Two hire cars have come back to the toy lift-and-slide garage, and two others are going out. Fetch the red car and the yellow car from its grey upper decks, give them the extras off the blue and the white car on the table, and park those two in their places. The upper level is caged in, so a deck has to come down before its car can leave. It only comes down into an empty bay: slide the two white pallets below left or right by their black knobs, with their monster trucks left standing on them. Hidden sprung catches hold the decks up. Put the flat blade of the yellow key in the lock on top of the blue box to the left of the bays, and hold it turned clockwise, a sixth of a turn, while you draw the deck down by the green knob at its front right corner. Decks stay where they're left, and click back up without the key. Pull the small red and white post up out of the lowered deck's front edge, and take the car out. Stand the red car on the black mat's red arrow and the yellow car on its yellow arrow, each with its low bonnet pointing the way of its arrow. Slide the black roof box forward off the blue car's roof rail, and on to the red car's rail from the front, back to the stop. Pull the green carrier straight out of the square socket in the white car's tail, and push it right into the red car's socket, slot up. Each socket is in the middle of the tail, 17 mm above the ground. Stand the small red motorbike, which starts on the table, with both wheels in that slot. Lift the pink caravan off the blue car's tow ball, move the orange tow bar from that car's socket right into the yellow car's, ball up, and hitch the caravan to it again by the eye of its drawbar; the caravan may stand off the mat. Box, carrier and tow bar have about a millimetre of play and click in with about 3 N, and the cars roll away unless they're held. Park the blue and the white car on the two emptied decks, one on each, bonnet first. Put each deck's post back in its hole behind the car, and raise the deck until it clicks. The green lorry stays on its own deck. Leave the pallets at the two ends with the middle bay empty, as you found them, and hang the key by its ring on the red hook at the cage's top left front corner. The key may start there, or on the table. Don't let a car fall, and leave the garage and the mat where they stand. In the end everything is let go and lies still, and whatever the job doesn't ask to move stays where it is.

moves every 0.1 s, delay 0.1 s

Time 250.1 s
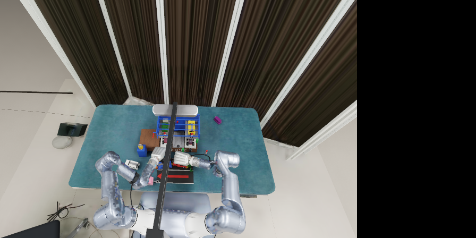C555 R505796373500600500401500517067e559698337 L481791375548587491522498598051e416708339

R500501499500500500493
R500501499500500500493
R500498499
R500495499
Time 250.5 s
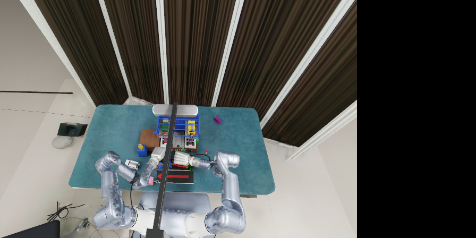C555 R505796373500600500401500517067e559698337 L481791375548587491522498598051e416708339

R499486499
R499477501
R499483502
R499493501
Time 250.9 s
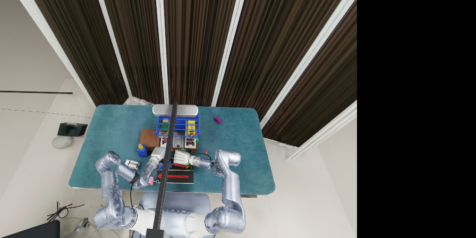C555 R505791373500600500401500517067e559693337 L481791375548587491522498598051e416708339

hold
hold
R499499502
R499499501
hold
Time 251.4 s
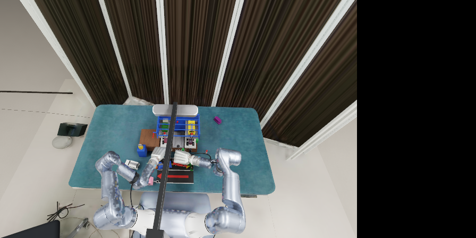C555 R505791373500600500401500517067e560692337 L481791375548587491522498598051e416708339

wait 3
R503497492500498500490 L487500494502501505507
R508495483500496500490 L473501487504502510507
R512494479500495500490 L466502485504502511505
R509497487499497500490 L479501491503501507500
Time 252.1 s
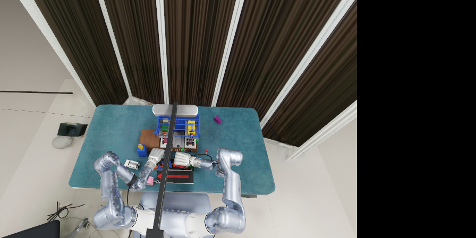C555 R506789368500600500401500513067e561691337 L474791372540591493524496597054e414708339

R499497487499497500490 L479500492503500507500
R492495482500496500490 L473500489504501510500
R489494476500495501490 L466502487504501512500
R493496485 L480501493503501507500
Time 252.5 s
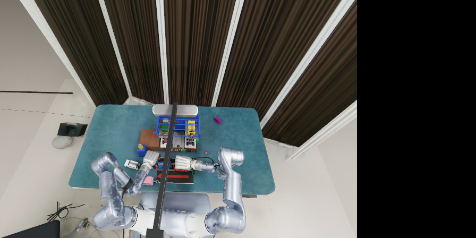C555 R506788362501600500400501508067e561689336 L463792368528596498526495596054e412708338

R490500488499498500490 L479500496502500507500
R485503486500498500490 L471500497503500510500
R481505481499497500490 L465500498503499512500
R483511482 L465499501503499512500
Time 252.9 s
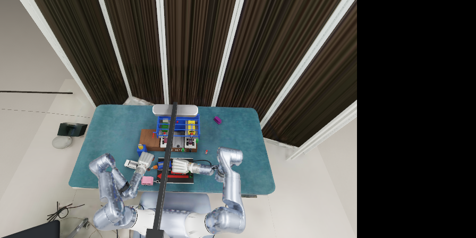C555 R501788357500600501400500505067e560689337 L452792366515599502527494596054e410708337

R484513488 L465498504502499512500
R485515488 L464498506502498513500
R490514493 L464497504501499513500
R495514496 L466496503501500512500
